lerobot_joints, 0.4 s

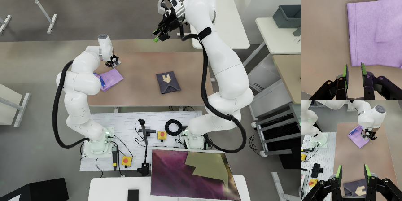R joints 14 -10 4 -85 43 92 -63, 434 -71 550, 0 70 -71, 100 -1 0, 52. L joints -27 19 18 -108 -8 126 137, 610 302 60, 0 0 -100, -65 76 0, 31. Camera -240 -25 1150, 41 -1 -91, -3 -100 0
{"right_j1.pos": 13.9, "right_j2.pos": -10.3, "right_j3.pos": 4.4, "right_j4.pos": -85.5, "right_j5.pos": 42.9, "right_j6.pos": 92.0, "right_j7.pos": -63.4, "right_grip.pos": 59, "left_j1.pos": -26.6, "left_j2.pos": 18.5, "left_j3.pos": 18.2, "left_j4.pos": -108.5, "left_j5.pos": -8.0, "left_j6.pos": 126.3, "left_j7.pos": 137.0, "left_grip.pos": 35}

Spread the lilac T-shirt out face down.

{"right_j1.pos": 14.1, "right_j2.pos": -10.3, "right_j3.pos": 4.3, "right_j4.pos": -85.7, "right_j5.pos": 43.0, "right_j6.pos": 92.2, "right_j7.pos": -63.4, "right_grip.pos": 60, "left_j1.pos": -26.6, "left_j2.pos": 19.1, "left_j3.pos": 18.0, "left_j4.pos": -108.6, "left_j5.pos": -8.2, "left_j6.pos": 127.0, "left_j7.pos": 137.6, "left_grip.pos": 35}
